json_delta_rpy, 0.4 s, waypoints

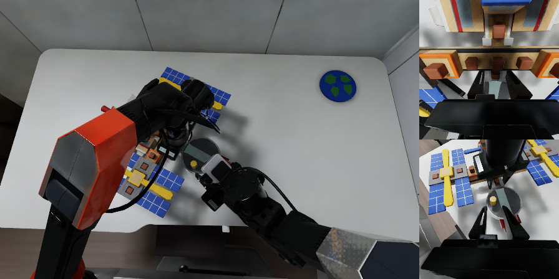R 286 43 132, 51 64 -57, 78 -62 1, 30. L 361 120 74, 3 8 -100, 92 -39 -1, 38. Camera 178 23 690, 32 2 -95, 8 -100 0

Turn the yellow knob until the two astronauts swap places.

{"right": {"position": {"x": 4.7, "y": -46.2, "z": 21.3}, "rotation": {"roll": 0.1, "pitch": -0.1, "yaw": -0.4}, "grip": 0.32}, "left": {"position": {"x": -0.1, "y": 19.7, "z": 26.4}, "rotation": {"roll": 9.8, "pitch": -5.1, "yaw": -2.4}, "grip": 0.01}}
